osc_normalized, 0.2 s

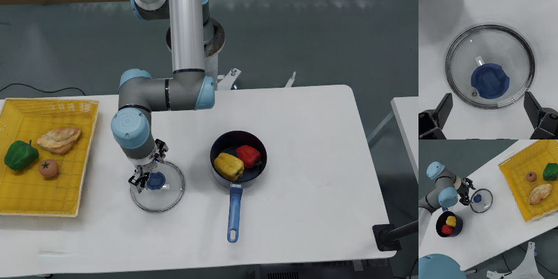R 612 205 100, -1 0 -100, 100 -2 -1, 88. Camera 827 512 1011, -39 -21 -90, -47 88 -1

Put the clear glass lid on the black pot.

[-0.003, 0.000, 0.002, 0.000, 0.000, 0.000, -1.00]
